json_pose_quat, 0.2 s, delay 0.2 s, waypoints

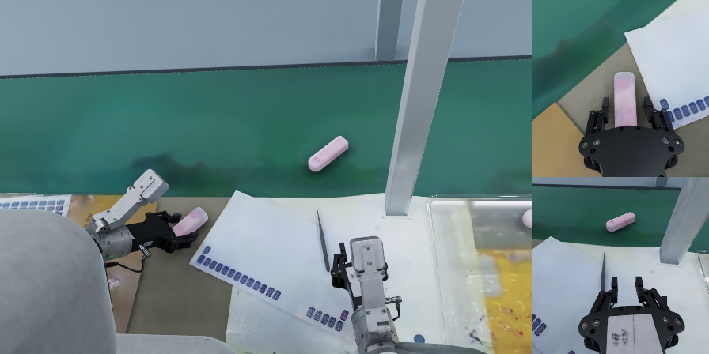R 335 -214 68, 91 17 -37, 19 -98 0, 25. L 390 108 26, 53 -47 -71, -66 -75 1, 49. Camera 4 -198 830, 52 16 -84, 9 -99 -13
{"right": {"position": [0.335, -0.214, 0.068], "rotation": [0.051, -0.825, -0.080, -0.557], "gripper": 0.025}, "left": {"position": [0.390, 0.108, 0.026], "rotation": [0.138, 0.864, -0.326, 0.357], "gripper": 0.049}}

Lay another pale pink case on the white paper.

{"right": {"rotation": [0.052, -0.825, -0.081, -0.557], "gripper": 0.026}, "left": {"position": [0.392, 0.109, 0.044], "rotation": [0.135, 0.864, -0.327, 0.358], "gripper": 0.050}}
